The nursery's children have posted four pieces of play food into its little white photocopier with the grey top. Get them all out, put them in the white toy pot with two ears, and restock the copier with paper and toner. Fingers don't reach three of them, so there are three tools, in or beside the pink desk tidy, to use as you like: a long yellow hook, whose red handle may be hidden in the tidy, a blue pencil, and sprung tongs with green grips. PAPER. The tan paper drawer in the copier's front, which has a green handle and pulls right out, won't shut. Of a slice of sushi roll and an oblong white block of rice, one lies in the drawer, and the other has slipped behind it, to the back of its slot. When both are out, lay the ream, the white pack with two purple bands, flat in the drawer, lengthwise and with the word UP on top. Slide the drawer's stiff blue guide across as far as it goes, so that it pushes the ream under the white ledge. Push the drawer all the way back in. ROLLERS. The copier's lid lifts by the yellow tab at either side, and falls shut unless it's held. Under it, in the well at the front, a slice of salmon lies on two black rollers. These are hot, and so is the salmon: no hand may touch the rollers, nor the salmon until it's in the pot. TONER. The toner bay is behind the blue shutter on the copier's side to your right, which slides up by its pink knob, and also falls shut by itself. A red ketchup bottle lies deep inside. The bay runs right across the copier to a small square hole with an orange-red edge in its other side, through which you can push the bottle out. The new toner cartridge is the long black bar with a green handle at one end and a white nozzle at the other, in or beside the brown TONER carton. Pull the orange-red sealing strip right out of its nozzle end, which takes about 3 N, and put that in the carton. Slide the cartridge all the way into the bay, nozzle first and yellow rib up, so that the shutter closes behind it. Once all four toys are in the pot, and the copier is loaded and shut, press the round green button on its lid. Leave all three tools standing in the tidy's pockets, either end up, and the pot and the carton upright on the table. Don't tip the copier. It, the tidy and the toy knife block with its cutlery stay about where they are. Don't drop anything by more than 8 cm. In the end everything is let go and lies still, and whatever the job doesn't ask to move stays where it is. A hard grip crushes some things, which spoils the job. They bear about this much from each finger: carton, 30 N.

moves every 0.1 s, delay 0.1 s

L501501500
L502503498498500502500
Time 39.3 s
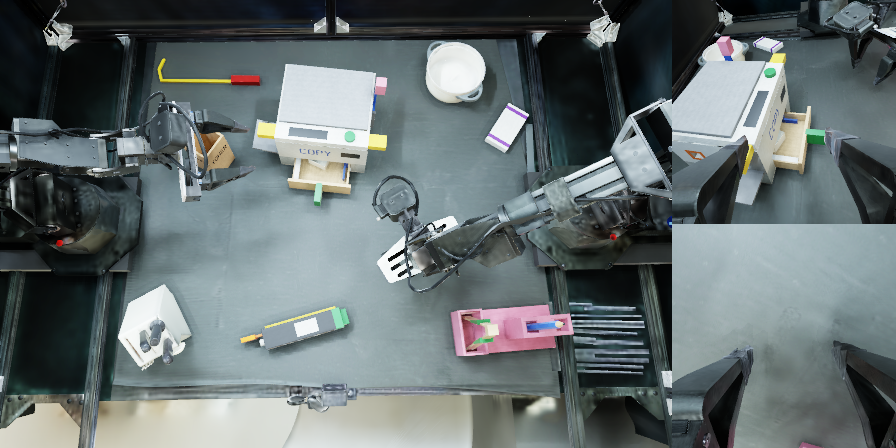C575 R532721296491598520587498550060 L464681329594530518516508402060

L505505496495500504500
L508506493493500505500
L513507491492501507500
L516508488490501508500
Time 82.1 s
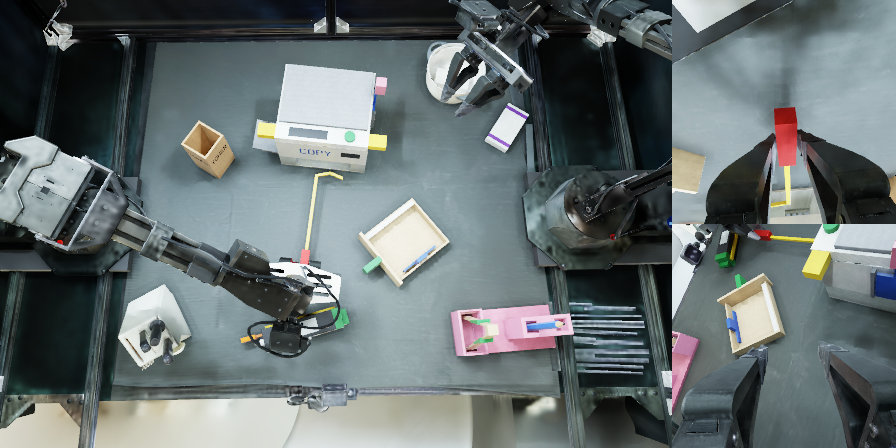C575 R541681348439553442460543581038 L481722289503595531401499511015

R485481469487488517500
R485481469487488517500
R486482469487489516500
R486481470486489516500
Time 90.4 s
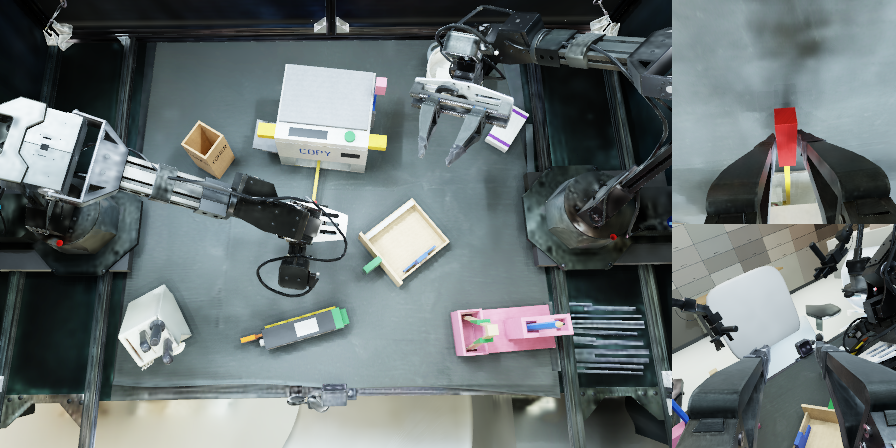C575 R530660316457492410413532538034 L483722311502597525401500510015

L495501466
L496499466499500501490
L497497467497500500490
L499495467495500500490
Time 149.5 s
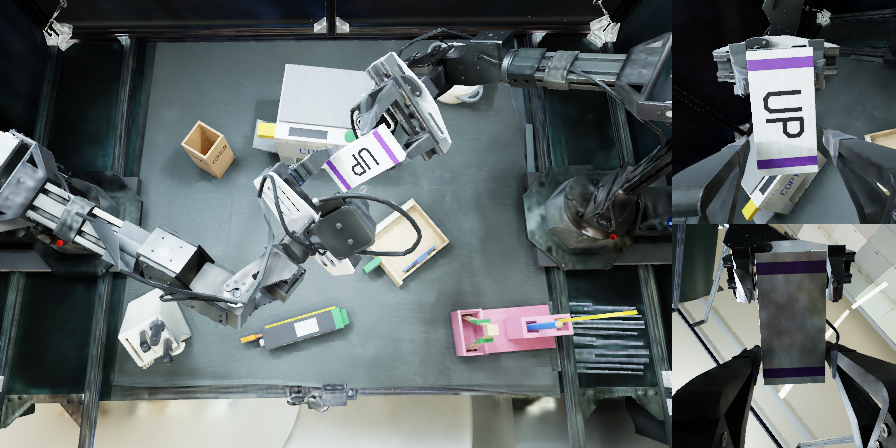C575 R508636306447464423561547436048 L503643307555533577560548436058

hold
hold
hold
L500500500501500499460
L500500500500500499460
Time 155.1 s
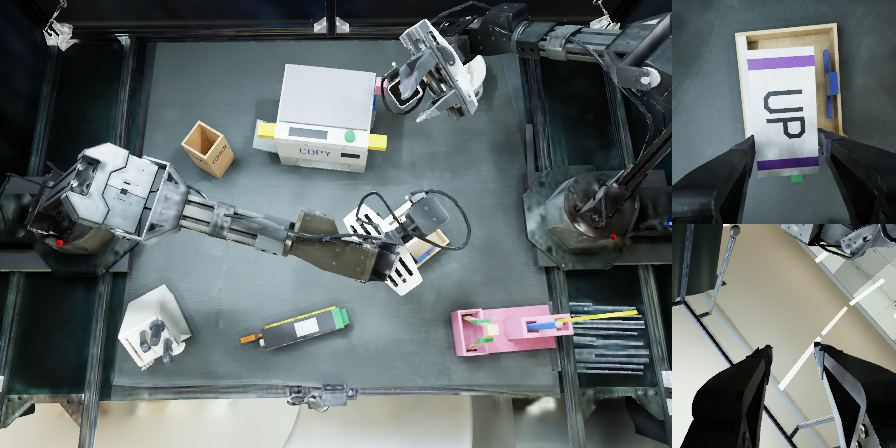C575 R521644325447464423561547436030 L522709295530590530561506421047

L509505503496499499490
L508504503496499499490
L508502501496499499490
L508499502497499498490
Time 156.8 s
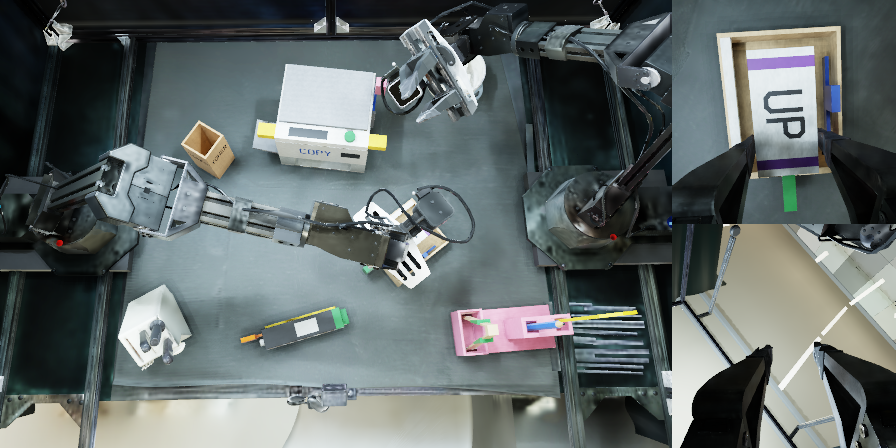C575 R521644325447464423561547436030 L526716296530593524563500422047

L501496499
L501497499
L501497499
L500497499
L500497500
L500498499
L500498499
hold
hold
L500498499
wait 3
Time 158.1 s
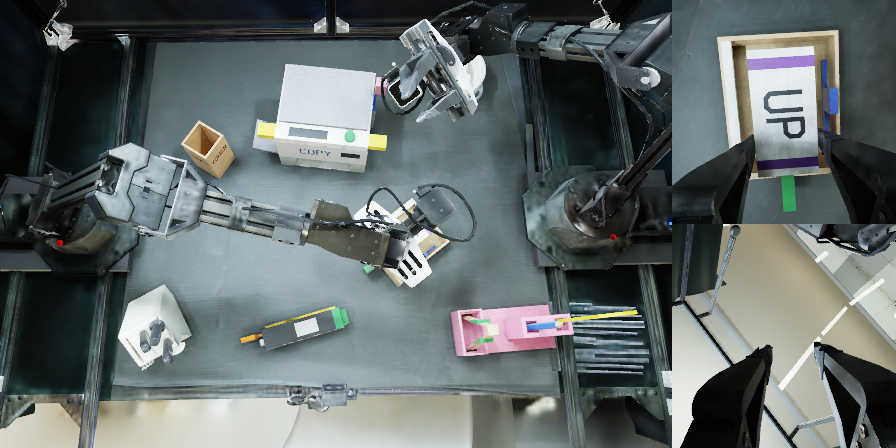C575 R521644325447464423561547436030 L526715296530592524563499422047

hold
L502508501
L505515501
L504515502
L502520502
L501523503
L500526504
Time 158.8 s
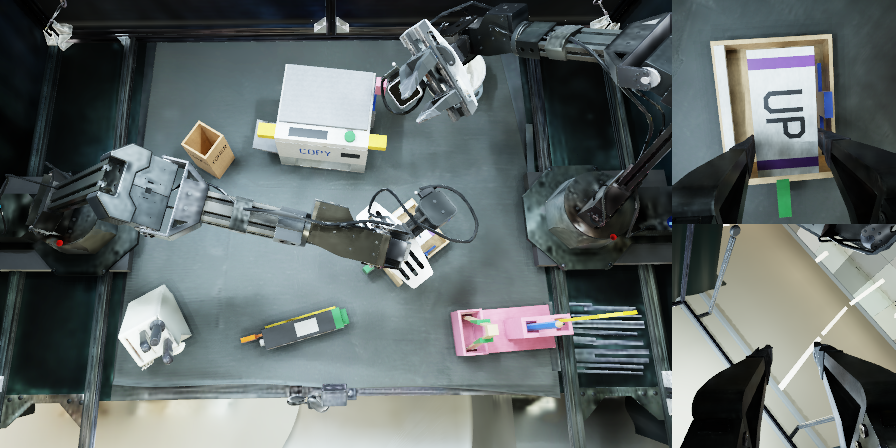C575 R521644325447464423561547436030 L528716296532592523562498422047

L498526504501499503490
L497525504501500503490
L496524504501499503490
L496524504501499503490
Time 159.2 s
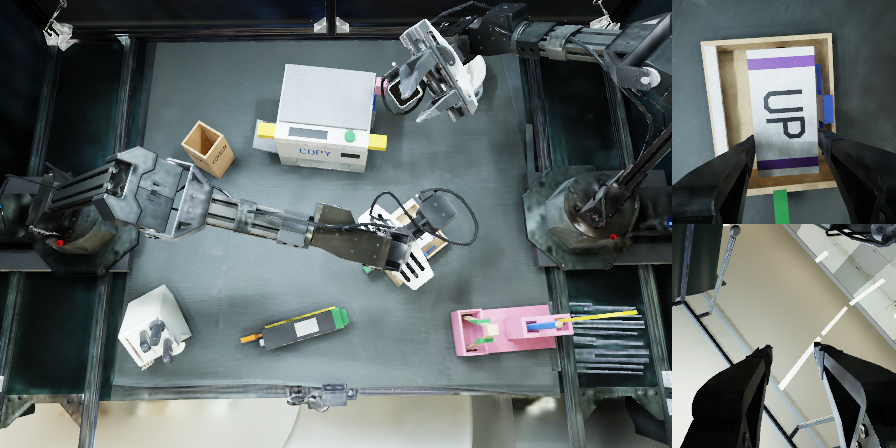C575 R521644325447464423561547436030 L529719296533592523562497421047

L495526505501499504490
L495524504501499504490
L494522504501499504490
L495518505501499503490
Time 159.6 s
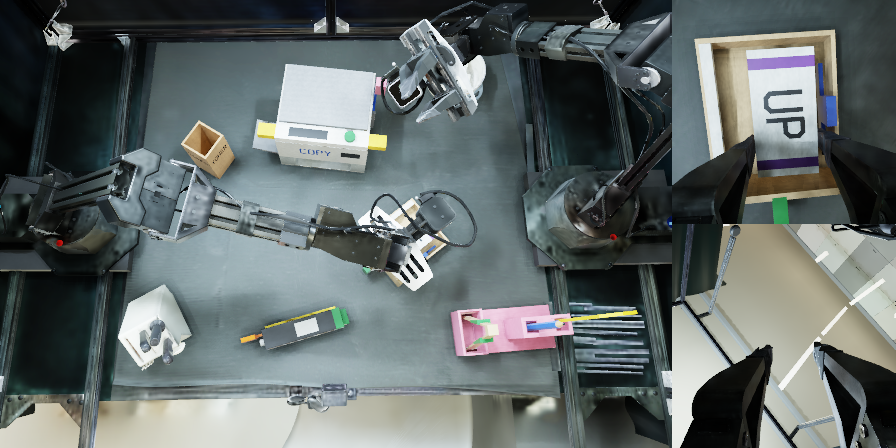C575 R521644325447464423561547436030 L529721296532592523562498421047

L495517504501499503490
L495517505501499503490
L495517505501499503490
L496513503
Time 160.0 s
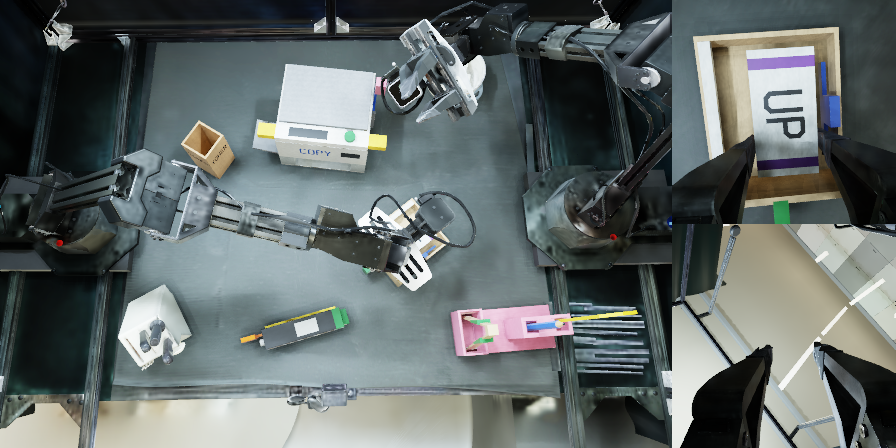C575 R521644325447464423561547436030 L529723296532592523562498421047

L498508503
L499504502
L499502501
hold
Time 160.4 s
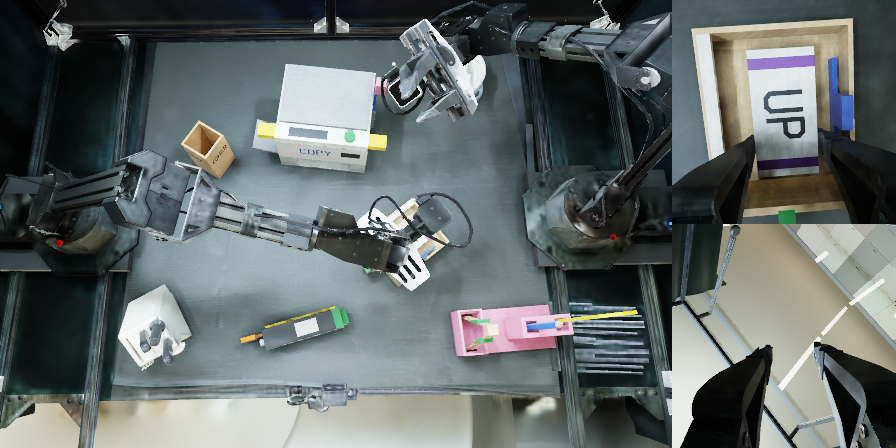C575 R521644325447464423561547436030 L528726297530592524562500422047

hold
hold
L500500500500500500514
L500501500500500500508
L500500500500500500506
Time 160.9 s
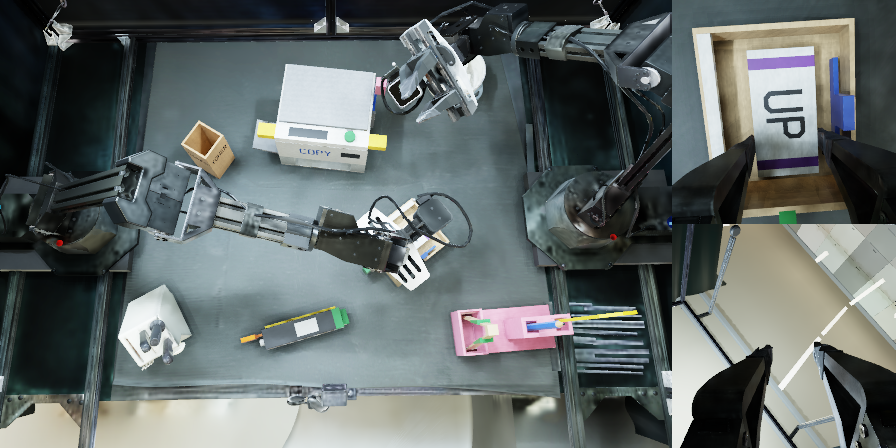C575 R521644325447464423561547436030 L528726297530592524562500422052

hold
hold
hold
L500492500
L499485500
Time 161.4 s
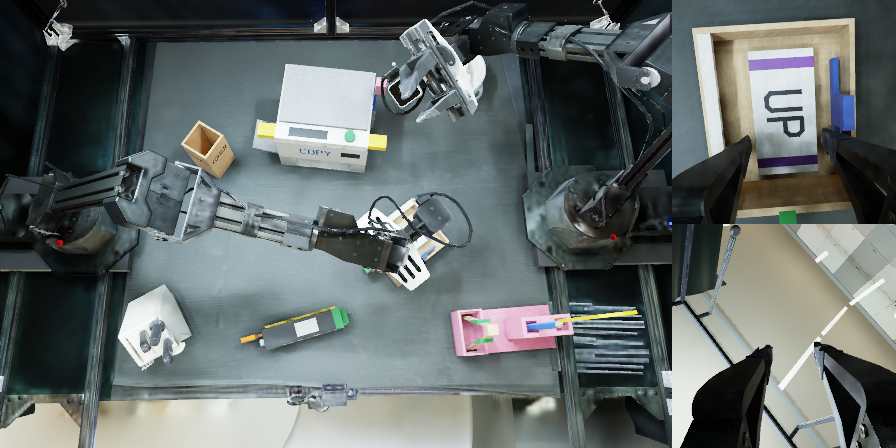C575 R521644325447464423561547436030 L528726297530593524562500422055

L499478500
L502471499
L495460491503501491492
L487453484507501484492
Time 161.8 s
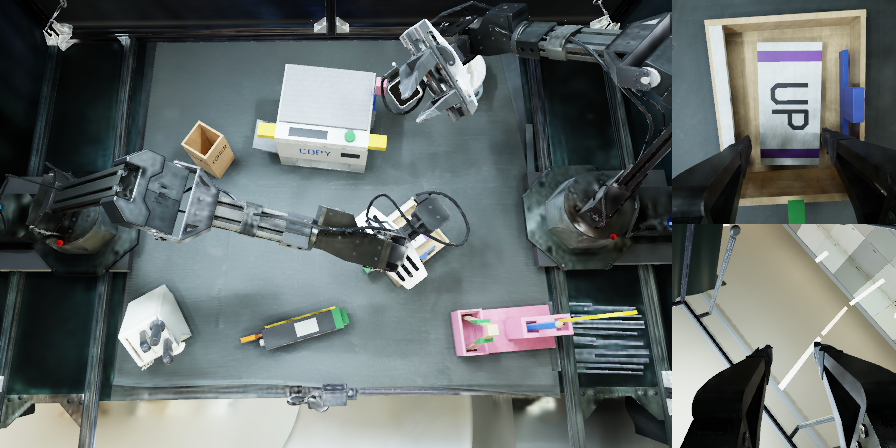C575 R521644325447464423561547436030 L525724298527593525563503423053

L480456476510502481490
L476464468512504482494
L475480469512505484495
L478491476511504485500
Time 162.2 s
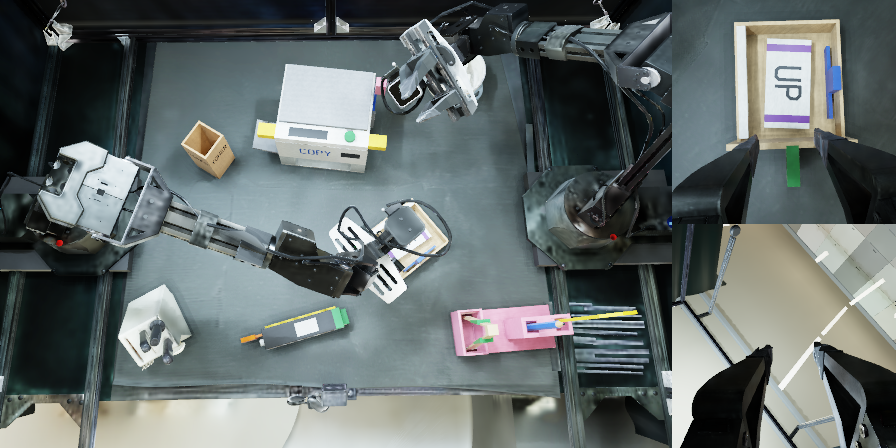C575 R521644325447464423561547436030 L519712292543582537565500424042

L483497483509504488500
L487498487507504491500
L489499490506503493500
L491500491504502494500
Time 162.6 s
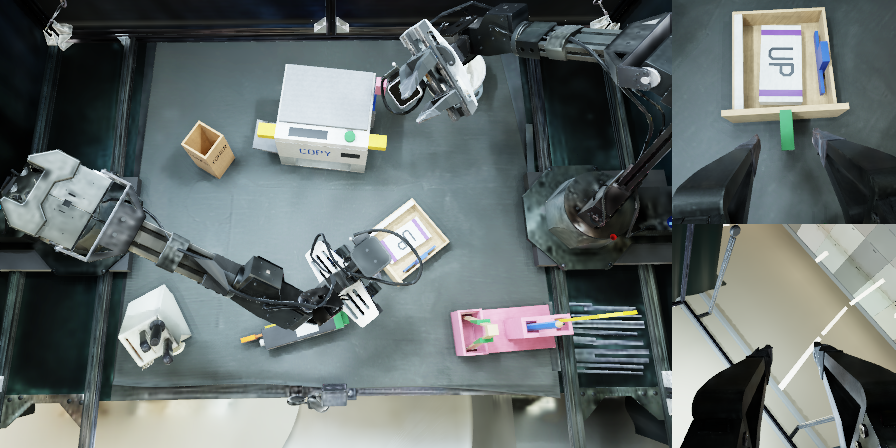C575 R521644325447464423561547436030 L513713287554572544563500423041

L493498490504502495500
L494498490503502496500
L493499491503502496500
L493500491503502496500
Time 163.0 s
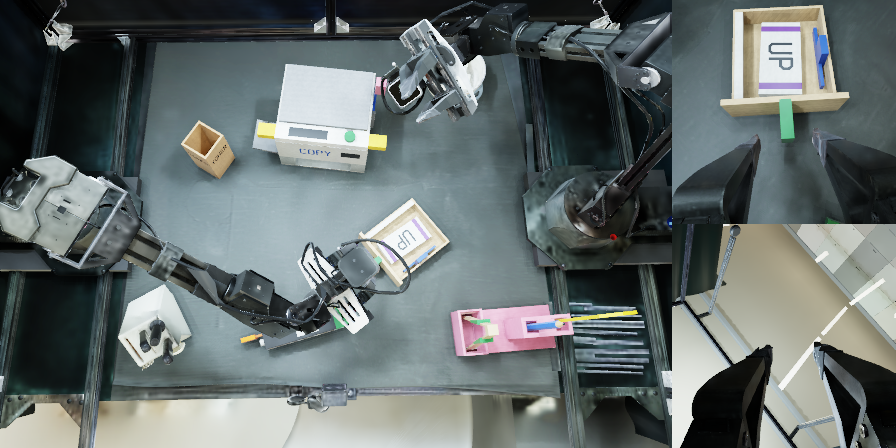C575 R521644325447464423561547436030 L511715285558567546563499422041

L493500492503501496500
L494499492502501498500
L496498494
L497499496
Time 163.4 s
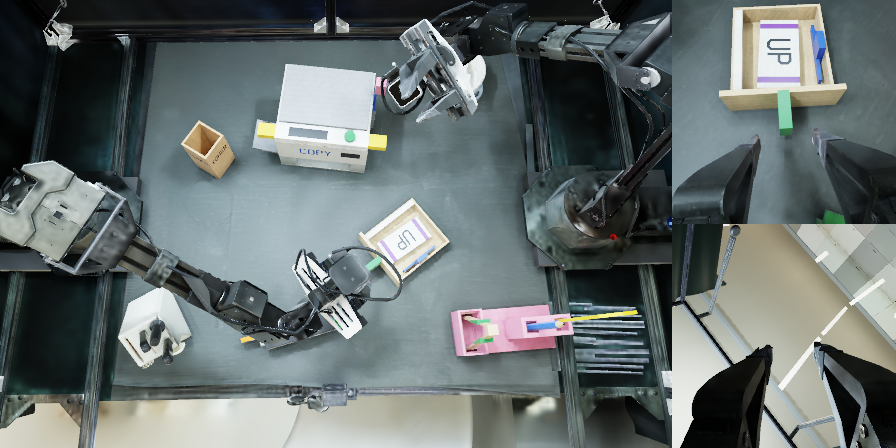C575 R521644325447464423561547436030 L510715284560564547563499422041

L498499498
L498498498
L498498497
L499497497
L499498497
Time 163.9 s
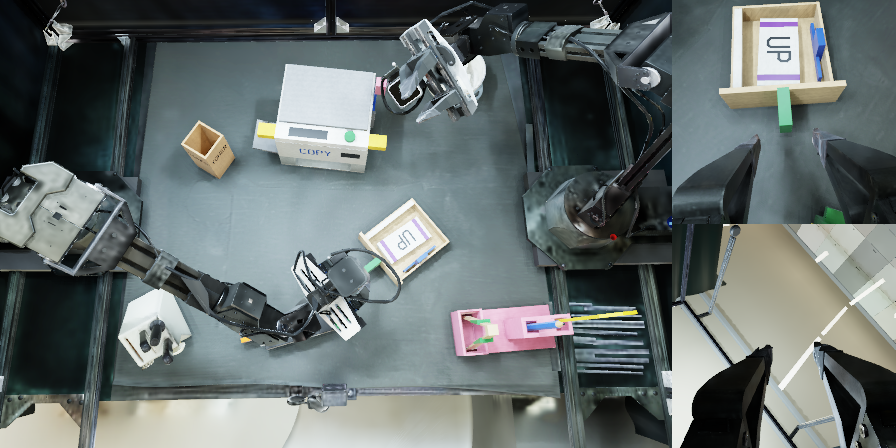C575 R521644325447464423561547436030 L509715283560564547562500422041

L501498499
hold
hold
R502509496507498504500 L506505505
R504517491513495508500 L511511509
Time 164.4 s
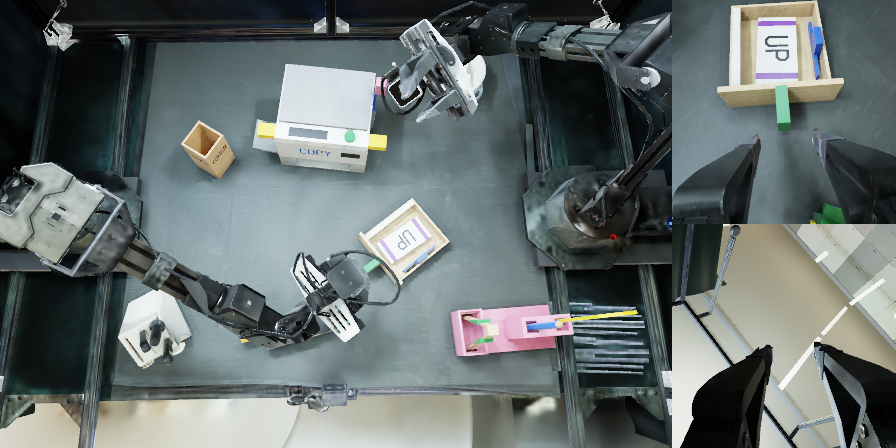C575 R521645325448464423561548437030 L509715283561564547562500421041

R505521488517493511500 L513515510
R505522487518492512500 L513518513
R505522485519491513500 L513516512
R504522485519490512500 L513514510
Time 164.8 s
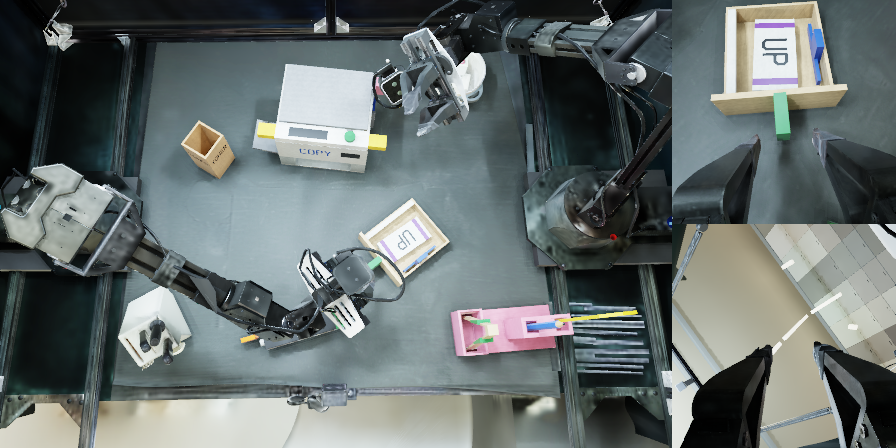C575 R523652323457474414556567451030 L512718285561564547561499421041

R504522484519490512500 L513513509
R504523485519490512500 L512514510
R505523485519491512500 L509511508
R504522485519491513500 L506508506
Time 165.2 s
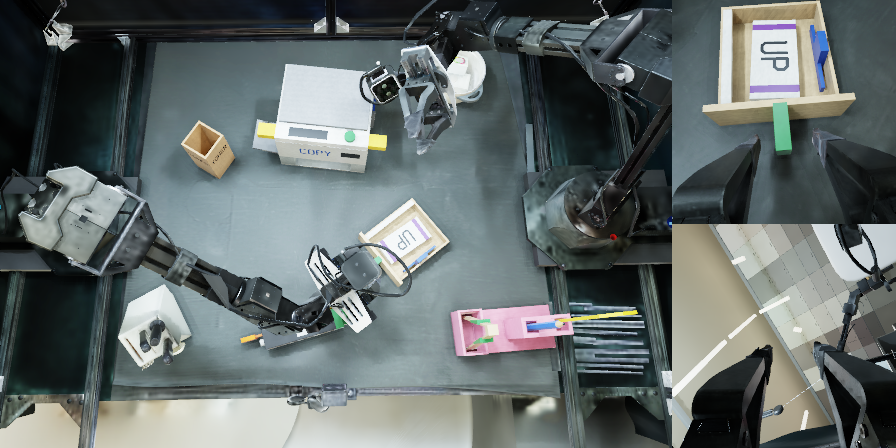C575 R525660319469489406548584474030 L515721287561564547561499421041

R504522485519491513500 L504506504
R504523485519491512500 L504504503
R505523485519491512500 L503505503
R504521485520491513500 L502504504
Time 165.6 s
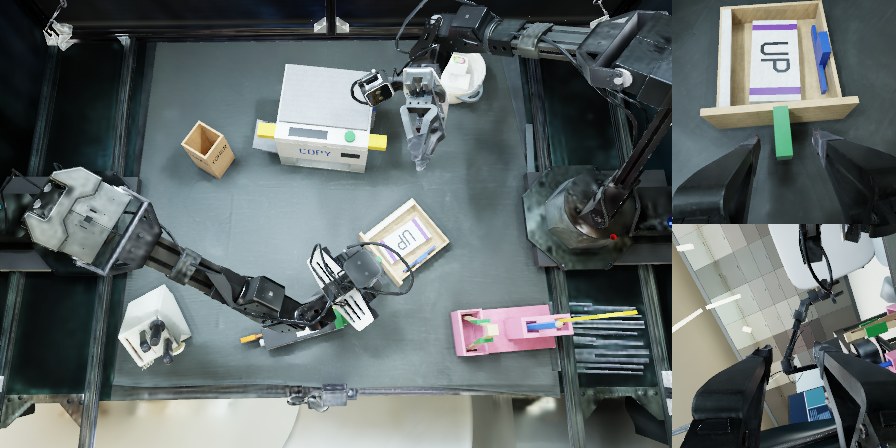C575 R526669315478505403536593497030 L516722287561564547561499421041

R505519485520491514500 L501502503
R504518485520491514500 L501501501
R505519485520491514500
R506520485520491514500
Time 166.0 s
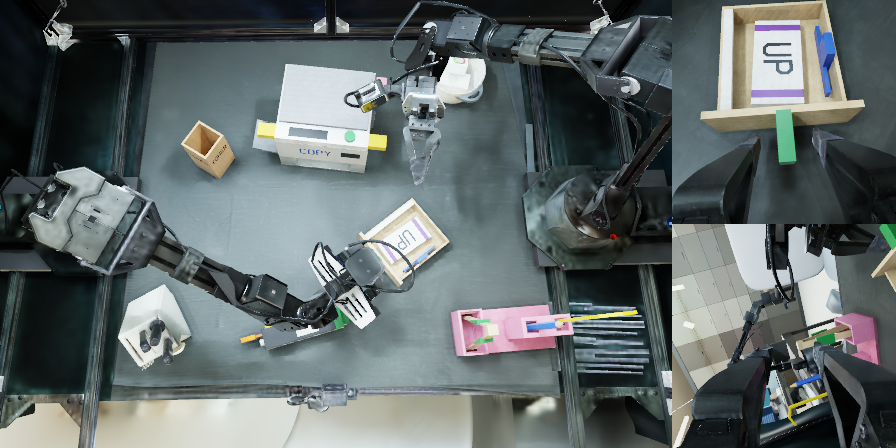C575 R527677311485524404520596521030 L516723288561564547562499421041

R506520485520491513500
R506520485520491513500
R506520485520491513500
R505520485520491513500
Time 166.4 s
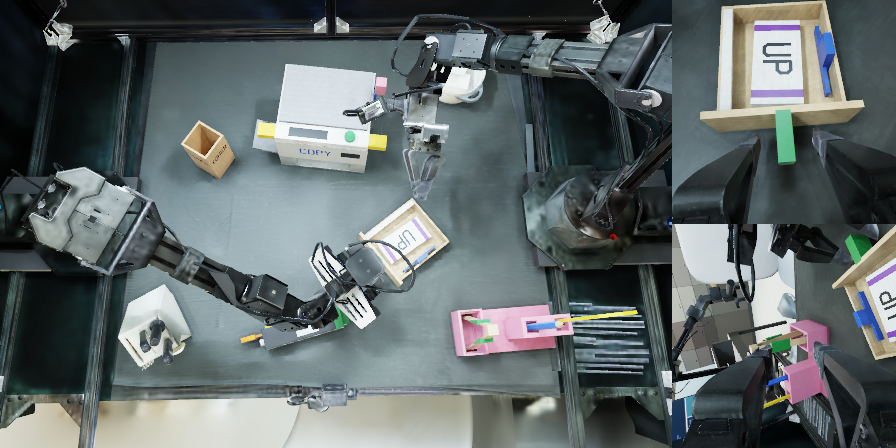C575 R529685308488544411502590544030 L516723288561564547562499421041

R505520485519491513500
R505521486519491513500
R505521486519491513495
R505520486519491513495
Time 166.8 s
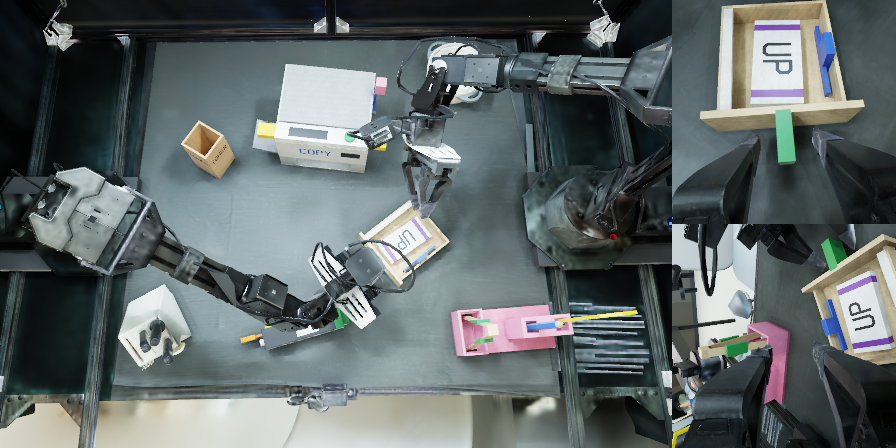C575 R530692304487561422483576562030 L516723288561564547562499421041

R505521486520491513500
R505521487520491513500
R505521486519491513500
R505521487519491513500
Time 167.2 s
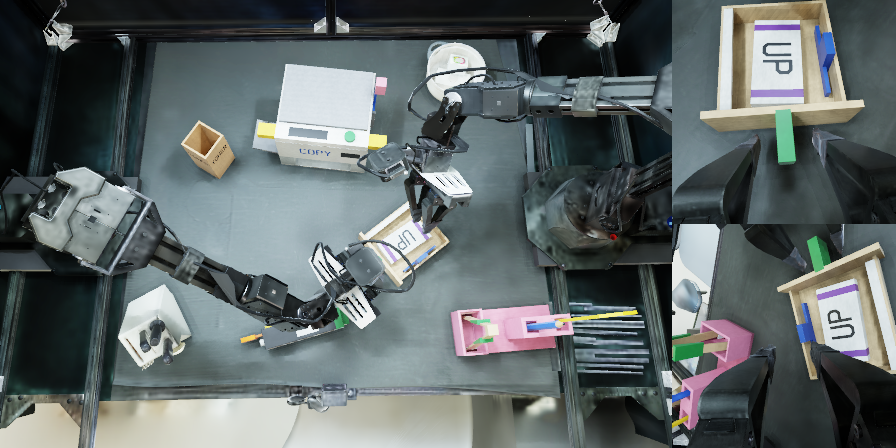C575 R531700300483575436466556575026 L516723288561564547562499421041

R505522487519491513500
R505522487519491513500
R505521488518492512500
R504517489516493510500
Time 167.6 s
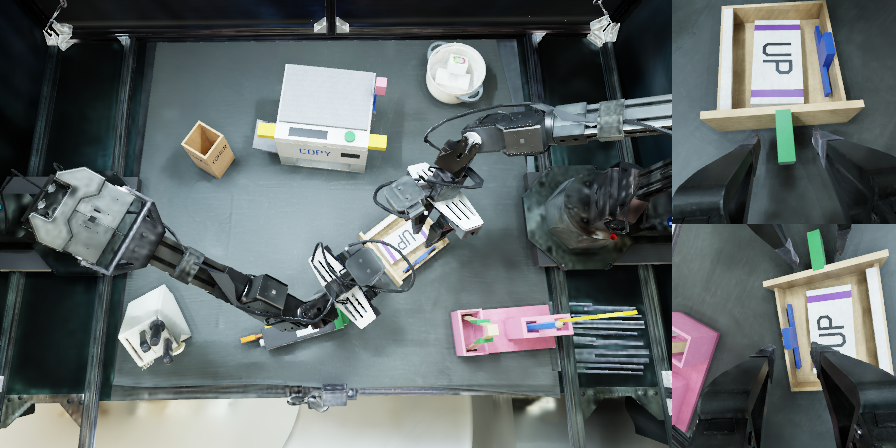C575 R533707296475584452451532581026 L516723288561564547562499421041

R503514491513493509500
R503510495508496505500
R502508496507497504500
R502507496507497504500
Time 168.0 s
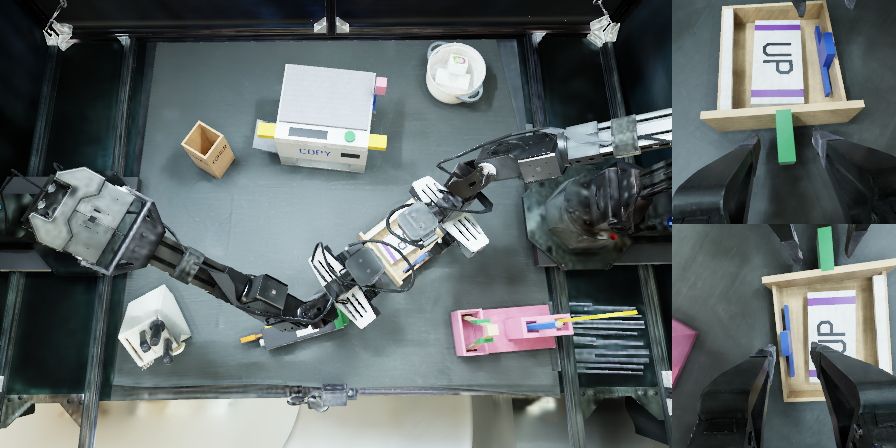C575 R533711294470587461444516581026 L516723288561564547562499421041

R503507494506496504500
R503507494505497503500
R502507496505498503500
R502506496506497503500
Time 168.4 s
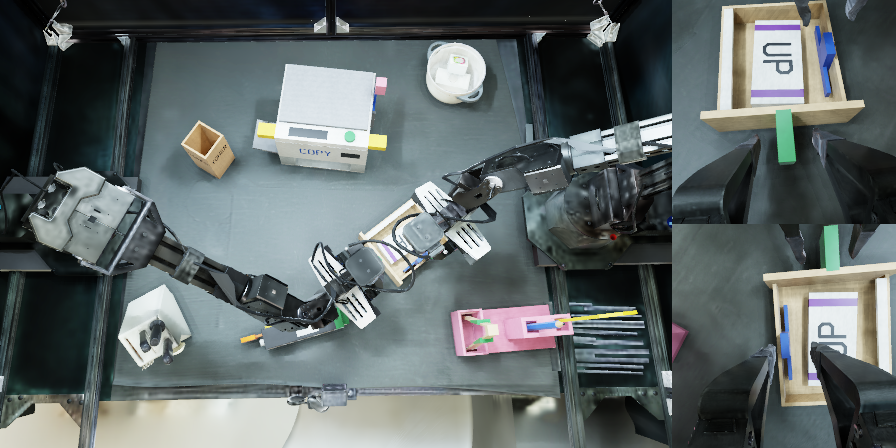C575 R534713293467588466441509580026 L516723288561564547562499421041

R502506495505497503500
R502504496504498503500
R502503497502499501500
R501502498
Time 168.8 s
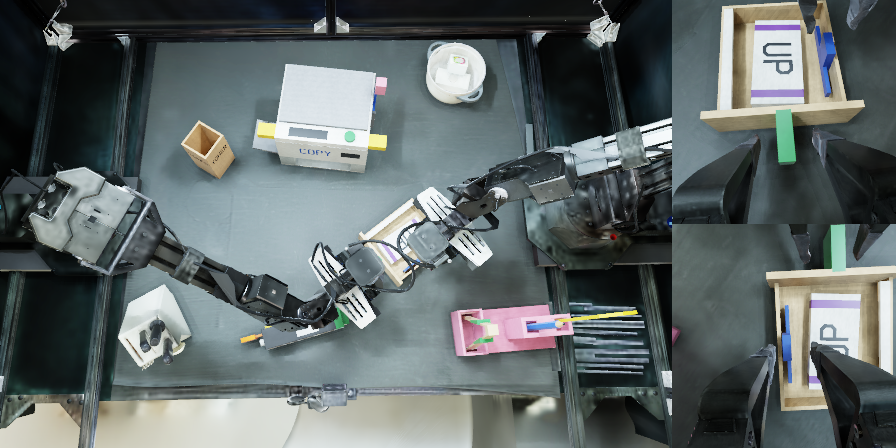C575 R534714292464588470439503579026 L516723288561564547562499421041

R502502499
R502502498
R502501498
R501501498
hold
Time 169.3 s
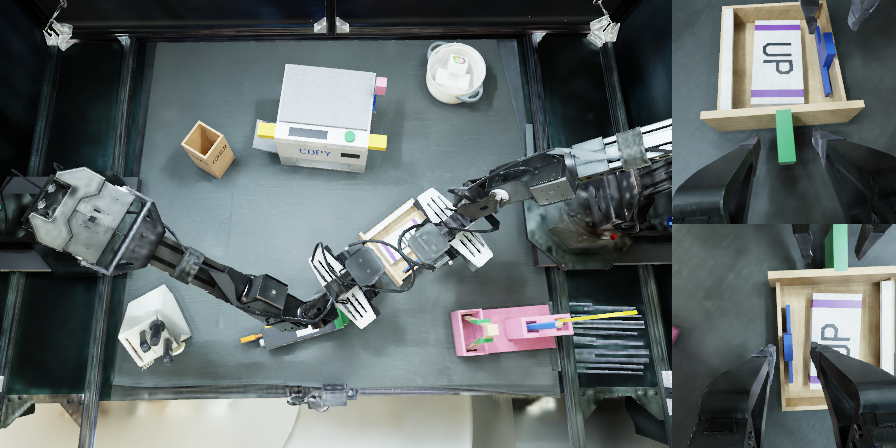C575 R534715292464589470439502579026 L516723288561564547562499421041

hold
hold
hold
R501505500500500500494 L500501500500500499460
R501509499500500500494 L500500500500500499460
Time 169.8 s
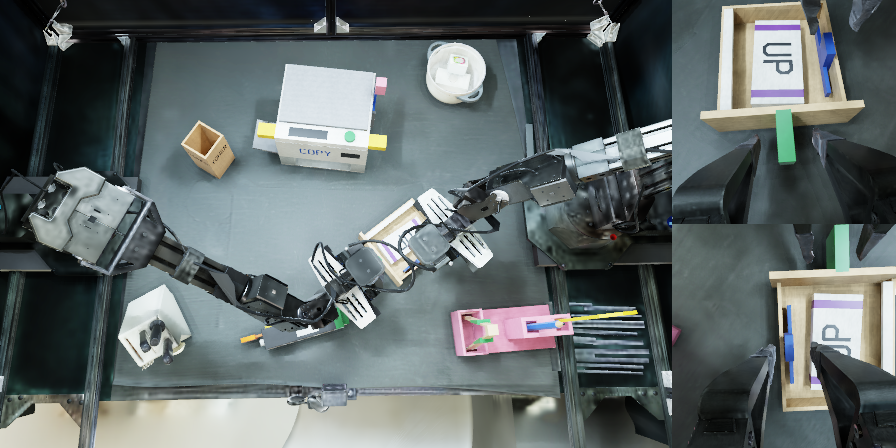C575 R534715292464589470439502579025 L516723288561564547562499421033

R502509499 L499501500500500500474
R501509499 L498502500500500501489
R501509499 L498503501500500501489
R502509500 L499501500500500500489
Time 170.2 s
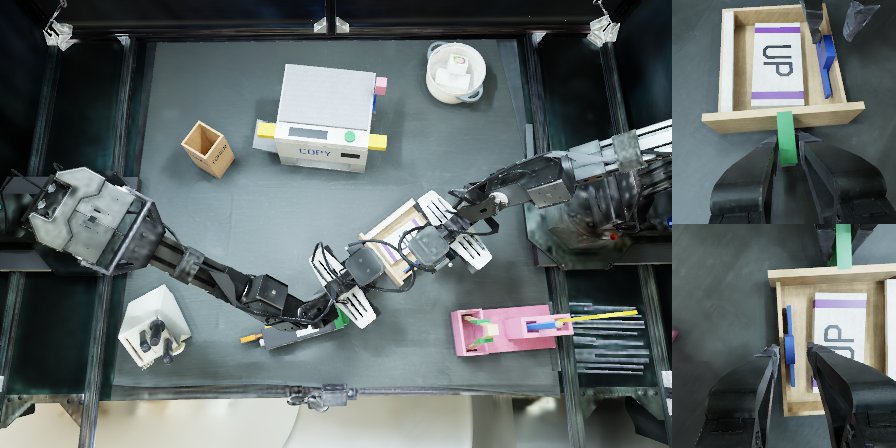C575 R534717292464588470439502579021 L516722288561563547562499422011

R501507499 L499502500
R501507500
R501507500
R501508500
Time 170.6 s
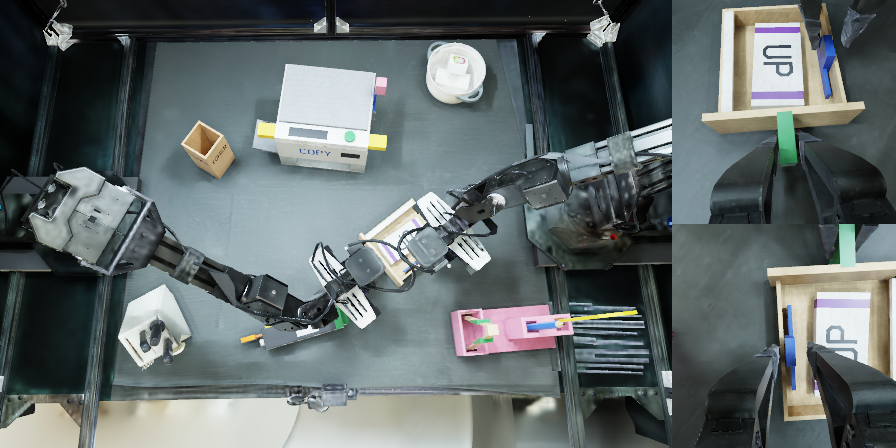C575 R534719292464588470439502579021 L516722288561563547562499422011

R502507500
R501505500
R501504500
R501503500
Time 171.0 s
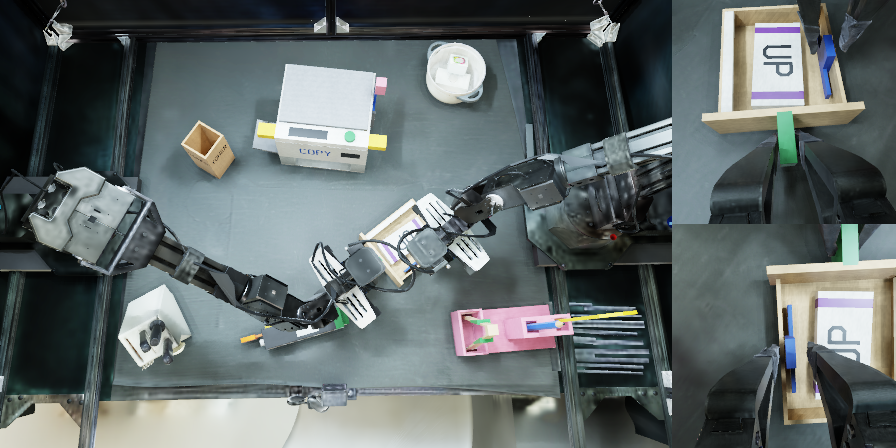C575 R534720291464588470439502579021 L516722288561563547562499421011

R502503500 L499501501
R502503500
hold
R501502500
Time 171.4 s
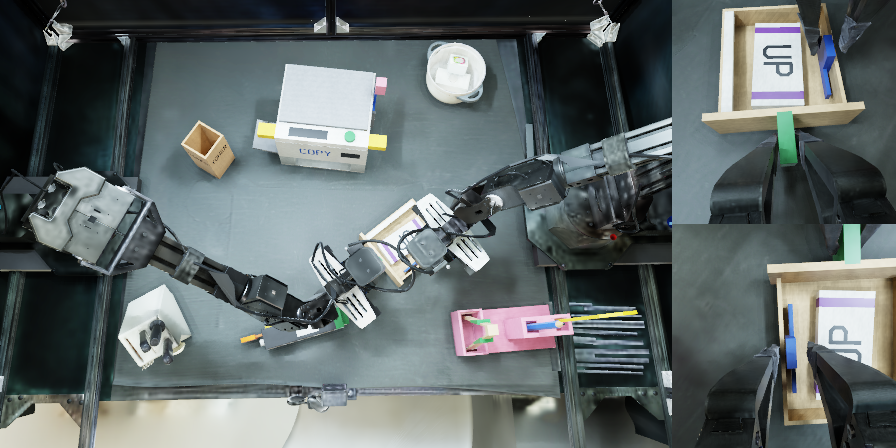C575 R534720291464588470439502579021 L516722288561563547562499421011

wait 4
L499502500
hold
hold
R500500501500500501479
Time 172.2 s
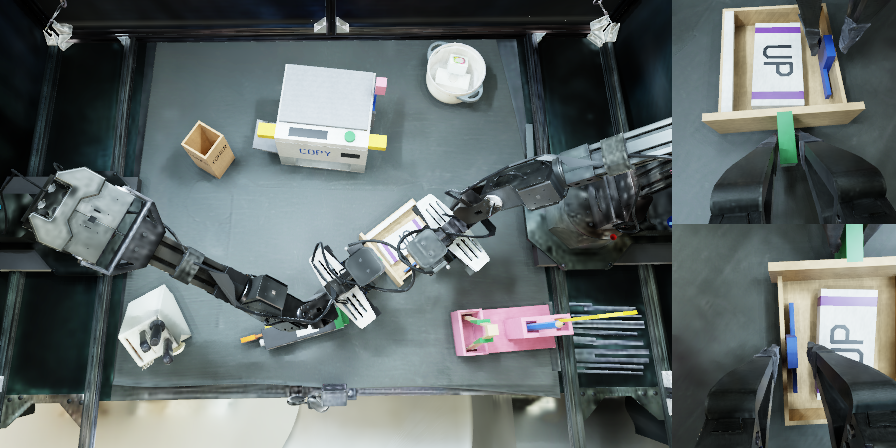C575 R534721291465589470439502579021 L516722288561563547562499421011

R500500500500499500479
R500500500501500500492
R500500501501500500493
R500500501500500500493
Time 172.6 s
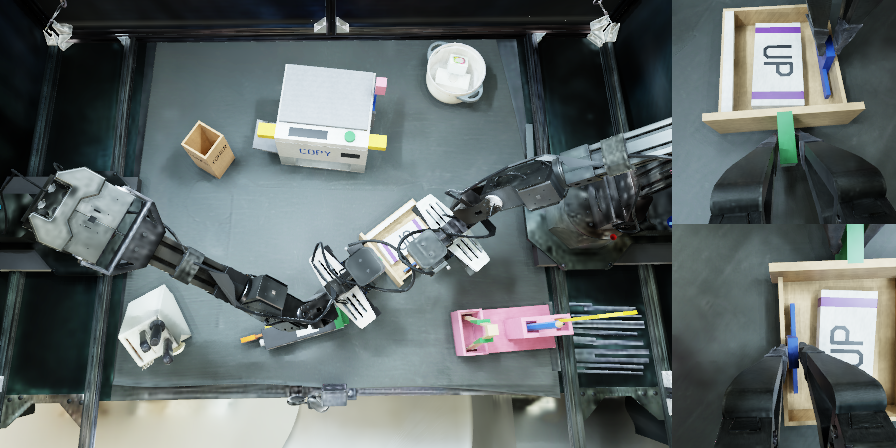C575 R534721291464589470439502579008 L516722288561563547562499421011

R500500500500500500493
R498500504
R495500507
R492500510
R490500513
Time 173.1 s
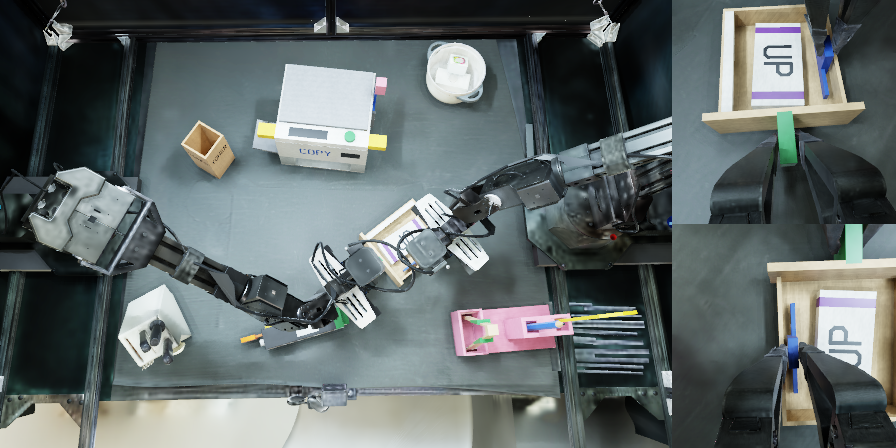C575 R534721292465589470438502579008 L516722288561563547562499421011

R491500513
R491500512
R491500513
R491500513
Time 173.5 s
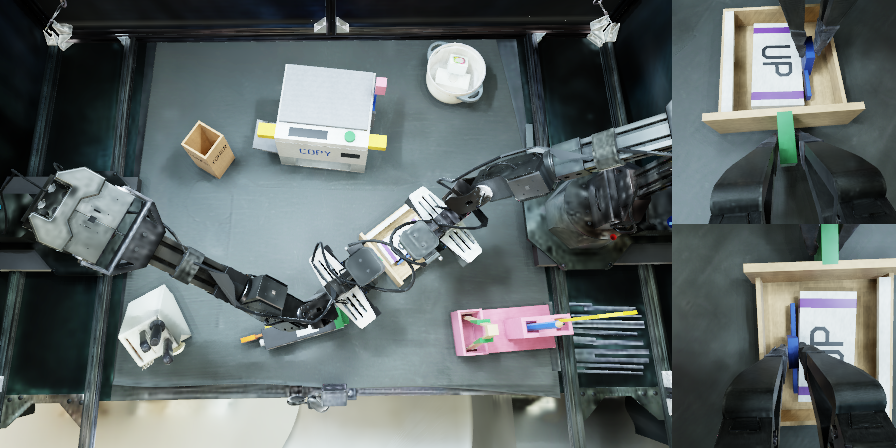C575 R531721295465589470438502579007 L516722288561563547562499421011

R493500509
R494500509
R494500509
R493500509
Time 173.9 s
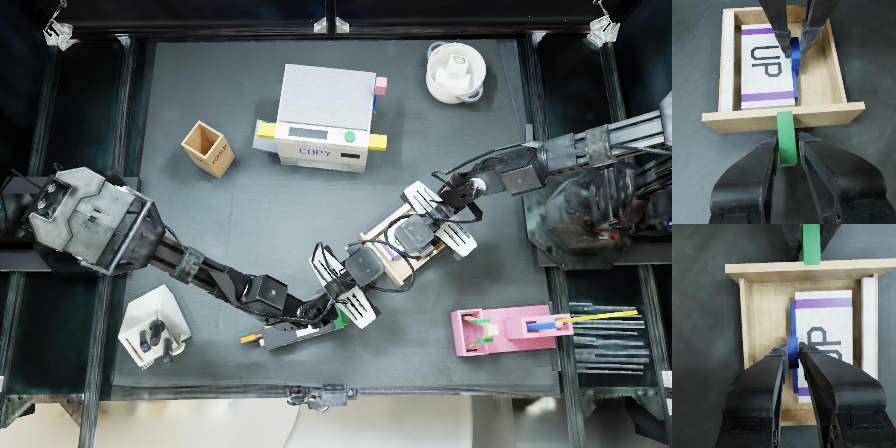C575 R529721298465589470438502579007 L516722288561563547562499421011

R495500507
R496500506
R495500507
R495500508
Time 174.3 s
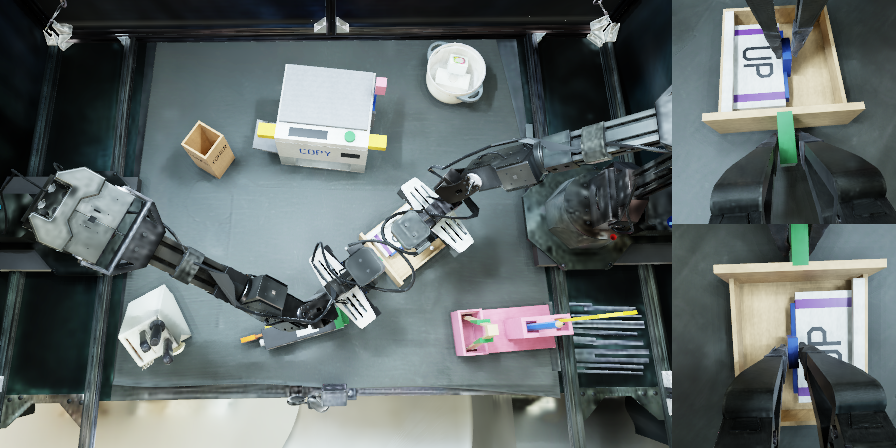C575 R528721299465589470438502579007 L516722288561563547562499421011

R495500509
R495500507
R496500505
R497500505
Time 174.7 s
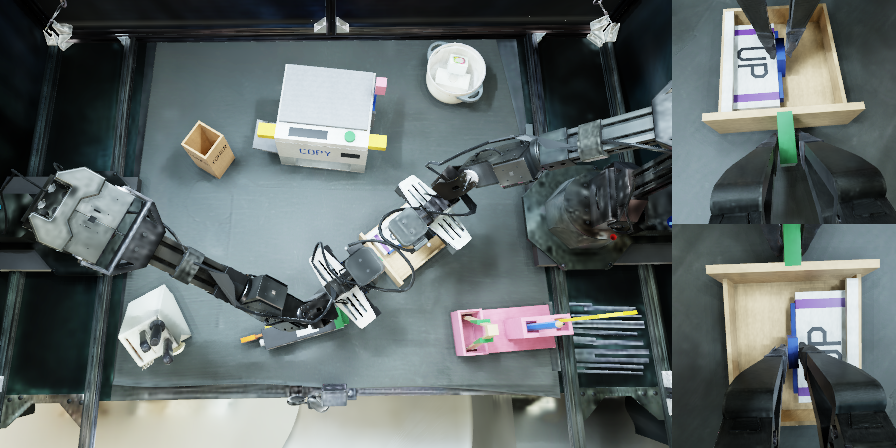C575 R527721300465589470438502578007 L516722288561563547562498422011

R497500505
R497500505
R497500505
R496499505
R497500505
R497500505
R498500504
R497500504
R497500505
R497500504
R497500504
R497500504
R497500504
R497500505
R499500503501501501514
R500499500501501501505
R501500500500501500512
R502500499500500500507
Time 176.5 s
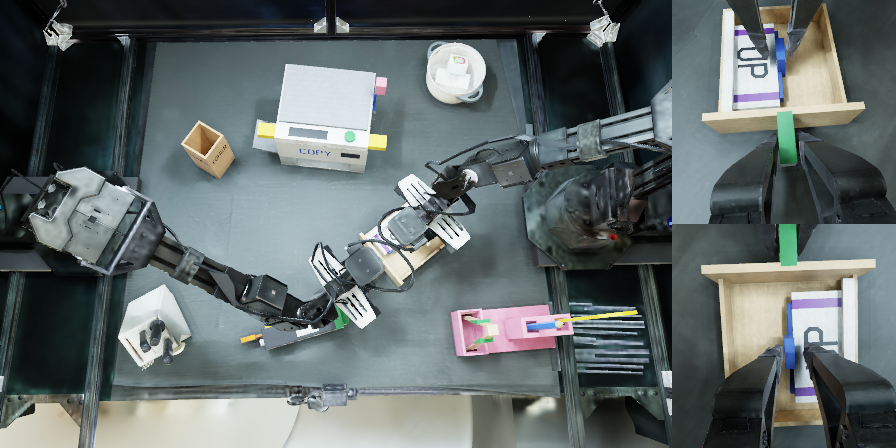C575 R527721301464589470438501579016 L516722288561563547562499422011

R502500499499500500506
R502500498
R501499498
hold
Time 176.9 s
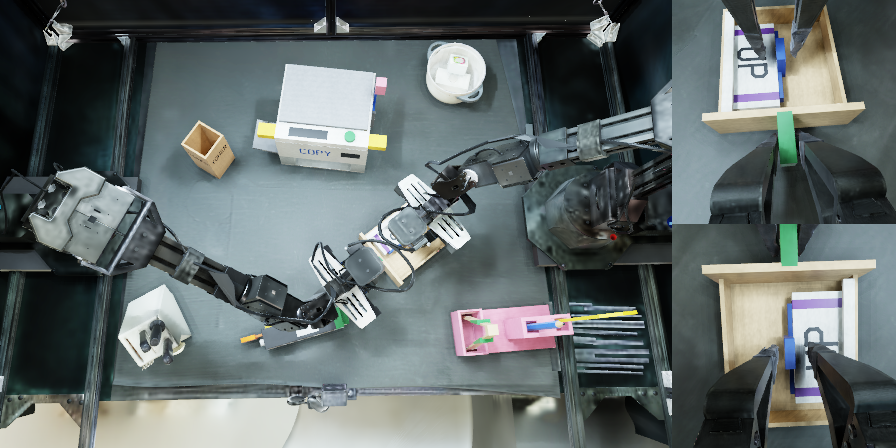C575 R527721301464588470438501578022 L516722288561563547562499422011

R501491499
R500483500
R499477501501500501519
R496474501501500502519
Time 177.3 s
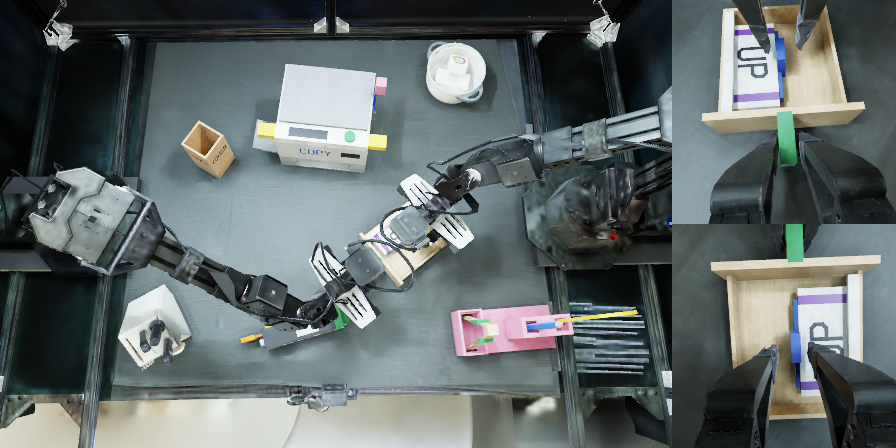C575 R529719300466589470438503579026 L516722288561563547562499422011

R494473501501500502530
R494473500501499502521
R500469493501502502511
R504464486501505502500
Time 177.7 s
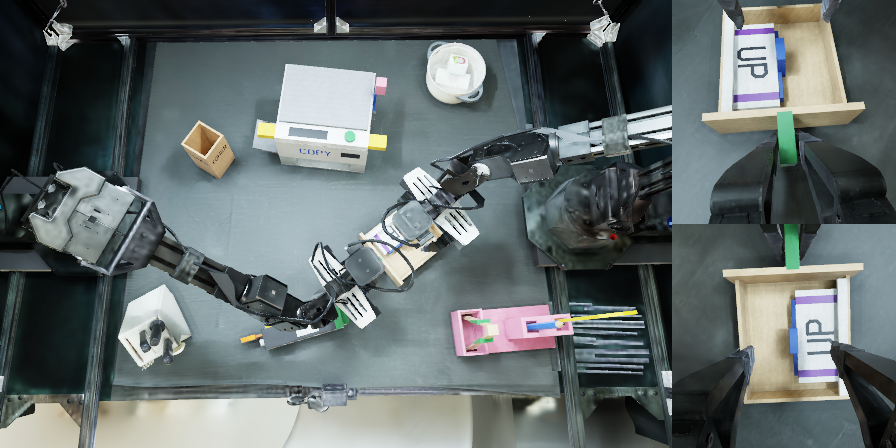C575 R529712301466589471440504580059 L516722288561563547562499422011

R508461478501505502500
R506470482501503501500
R505470483502503501500 L499493500
R507467482502505501500 L498487500500499500490
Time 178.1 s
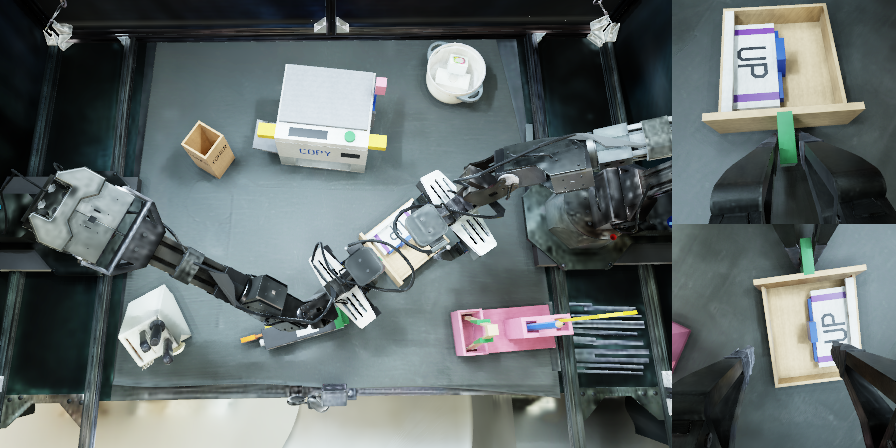C575 R533702296465590474447504585059 L516722288561563547562499422011

R509462477502505502500 L497482500
R505469482501503502500 L499480501
R505470482501503502500 L494481500500495498490
R507467481501506501500 L488480500500491497490
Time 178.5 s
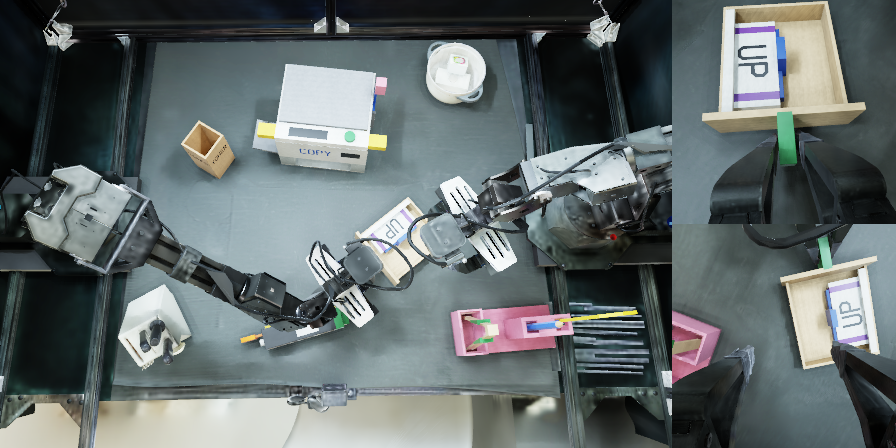C575 R538693290465591478454504589059 L514722289558565549564501423012

R511463475501506501500 L484480499500489497490
R507472481501503501500 L490480497500492496490
R508476479501504501500 L487480497499491496490
R512479474501508500500 L481482498499488496490
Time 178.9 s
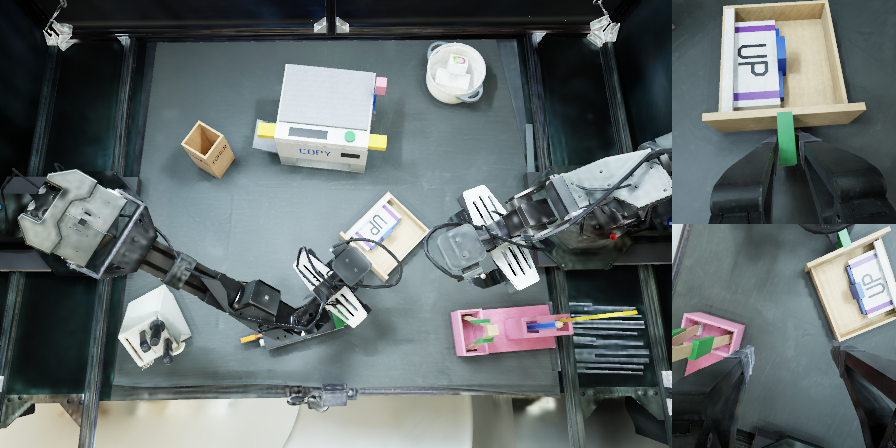C575 R542684284465592482462503592059 L508722290551565556572502431012

R514477469501507501500 L480482499500486496490
R517484466502507501500 L479483498500486496490
R517490466501509501500 L478483498500486496490
R519495464501509500500 L477484499500486496490
